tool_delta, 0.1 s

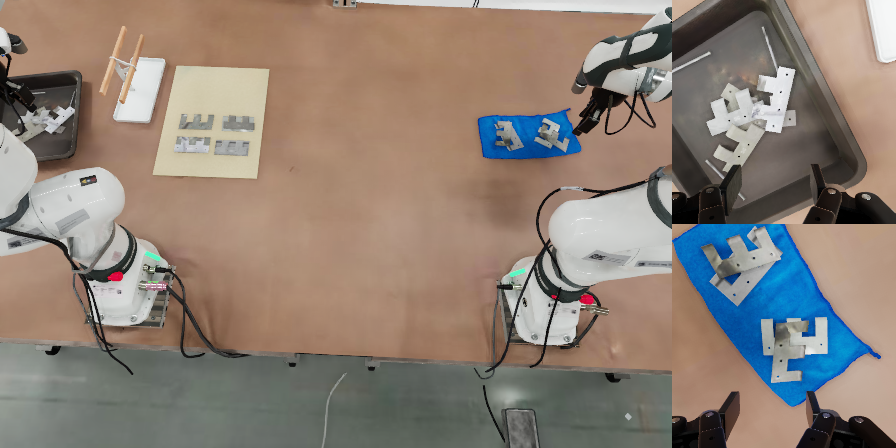R 691 948 684, 0 100 0, 51 0 86, 62. L -824 924 708, -2 100 -2, 94 2 -33, 63. Camera 1067, 2 93 37, 100 -2 0

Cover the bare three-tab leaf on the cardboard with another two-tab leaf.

R500500500500500500501 L498476514498503511499
